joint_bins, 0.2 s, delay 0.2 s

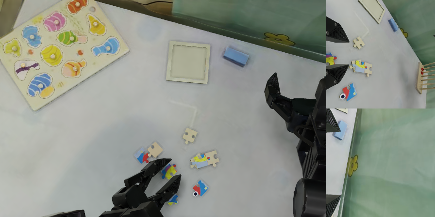R joints 11 -8 3 -100 -4 28 6, 477 -220 157, 80 12 -59, 16 -99 0, 103. L joints 18 26 -51 -83 -9 -3 22, 207 5 58, 70 -44 -56, -66 -69 -28, 40. Camera 168 13 1033, 18 4 -98, 24 -97 0

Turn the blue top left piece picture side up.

128 128 128 128 128 128 128 255 130 127 136 129 136 123 121 97
